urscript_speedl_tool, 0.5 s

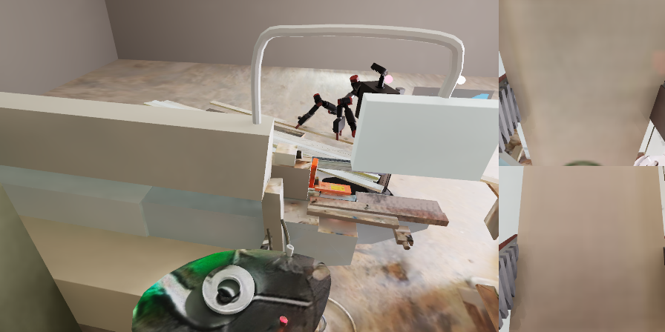R 425 1147 2387, -45 83 33, 59 0 81, 58. L 722 1142 2173, 12 99 -8, 58 0 82, 58. Camera 1412, 0 55 84, 100 0 0

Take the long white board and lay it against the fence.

speedl(in_tool([-0.047, -0.021, -0.030, 0.03, 0.01, -0.01]), a=5) # right
rq_move(191) # right
speedl(in_tool([-0.055, -0.015, 0.006, -0.01, -0.02, -0.04]), a=5) # left
rq_move(191) # left
